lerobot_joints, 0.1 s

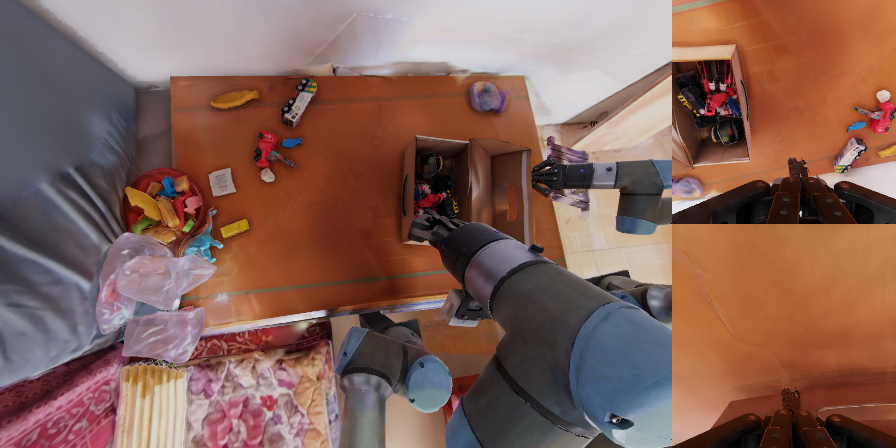R joints 83 -73 142 -176 -48 -64, 453 -126 63, 30 64 -71, -91 42 1, 0. L joints 60 -131 115 -101 -79 -9, 355 389 423, 48 -6 -87, 29 95 10, 0. Camera 323 596 849, 11 -12 -99, -19 -98 10
{"right_j1.pos": 83.0, "right_j2.pos": -73.3, "right_j3.pos": 141.8, "right_j4.pos": -176.3, "right_j5.pos": -48.0, "right_j6.pos": -64.3, "right_grip.pos": 0, "left_j1.pos": 59.5, "left_j2.pos": -131.5, "left_j3.pos": 114.8, "left_j4.pos": -100.8, "left_j5.pos": -79.2, "left_j6.pos": -8.8, "left_grip.pos": 0}

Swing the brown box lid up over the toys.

{"right_j1.pos": 83.2, "right_j2.pos": -74.1, "right_j3.pos": 141.5, "right_j4.pos": -175.5, "right_j5.pos": -48.0, "right_j6.pos": -64.1, "right_grip.pos": 0, "left_j1.pos": 57.4, "left_j2.pos": -132.0, "left_j3.pos": 115.3, "left_j4.pos": -100.8, "left_j5.pos": -78.6, "left_j6.pos": -7.4, "left_grip.pos": 0}
